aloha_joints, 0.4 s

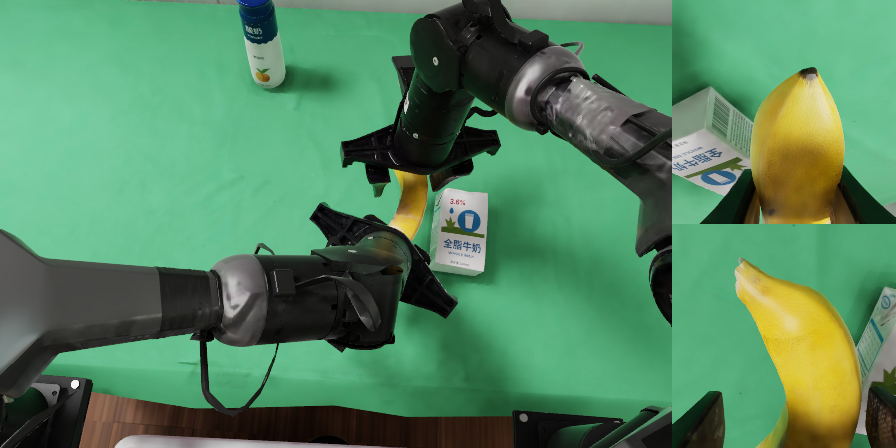R joints 33 105 -76 4 67 20, 282 -105 125, -7 7 -99, 20 -98 -8, 61. L joints -75 112 -77 36 47 117, 202 -88 117, 47 -16 -87, 52 84 12, 28. Camera 5 -42 695, 36 2 -93, 7 -100 0
[-1.307, 1.961, -1.345, 0.620, 0.817, 2.039, 0.28, 0.575, 1.829, -1.330, 0.066, 1.167, 0.351, 0.61]

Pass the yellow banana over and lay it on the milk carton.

[-1.310, 1.978, -1.381, 0.620, 0.830, 2.020, 0.18, 0.518, 1.730, -1.330, 0.058, 1.168, 0.318, 0.68]
